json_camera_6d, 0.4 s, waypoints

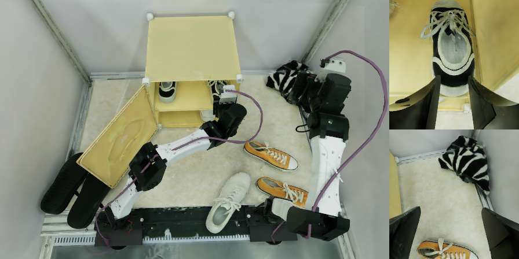R 387 -137 776, 21 -63 75, 97 21 -10, 85. L 114 -122 935, -4 -81 59, 100 -7 -3, 34. Camera 996, 0 -47 -88
{"right": {"position": [0.387, -0.137, 0.776], "rotation": [0.091, -0.749, -0.656, 0.973, 0.208, -0.103], "gripper": 0.085}, "left": {"position": [0.114, -0.122, 0.935], "rotation": [-0.066, -0.584, -0.809, 0.997, -0.074, -0.028], "gripper": 0.034}}

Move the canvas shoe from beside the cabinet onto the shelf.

{"right": {"position": [0.388, -0.136, 0.776], "rotation": [0.089, -0.746, -0.660, 0.972, 0.209, -0.105], "gripper": 0.086}, "left": {"position": [0.114, -0.125, 0.977], "rotation": [0.013, -0.583, -0.812, 1.000, -0.009, 0.022], "gripper": 0.046}}
